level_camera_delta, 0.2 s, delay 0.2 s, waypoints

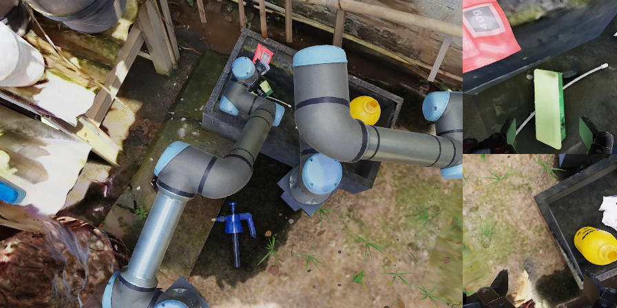R 657 1259 359, 0 100 0, -62 0 79, 88. L 97 1596 659, 20 97 16, 65 0 -76, 76. Camera 1727, 0 97 23, 100 0 0

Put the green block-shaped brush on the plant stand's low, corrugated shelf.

R500500500500500500500 L505530501501501501499
